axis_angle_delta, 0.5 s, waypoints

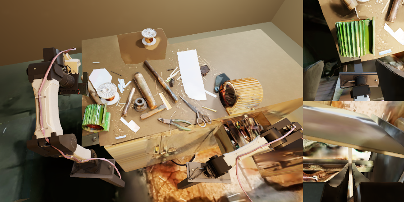R 222 -777 21, 16 -35 -92, -90 -43 0, 5. L 275 358 455, 45 0 -89, 1 -100 1, 87. Camera -149 -11 1064, 54 2 -84, 4 -100 0

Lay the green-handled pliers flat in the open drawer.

right position: 0.1 0.0 1.3; rotation: -0.90 -0.43 0.00 0.3; gripper: 1.9
left position: 0.0 0.0 0.0
